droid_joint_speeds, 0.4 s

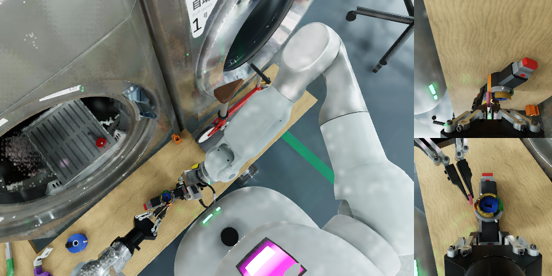R joints 29 58 -103 117 88 -18 18, 334 35 260, 17 47 -87, 95 -32 1, 36. L joints -41 -28 127 -112 125 18 -16, 319 98 311, 13 -81 -58, 98 18 -2, 7. Camera 203 13 1180, 23 -20 -95, -66 -75 0

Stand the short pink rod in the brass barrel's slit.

[0.00, 0.00, 0.00, 0.00, 0.00, 0.00, -0.01, 0.80, 0.14, 0.04, -0.07, 0.07, 0.02, 0.17, -0.02, 1.00]
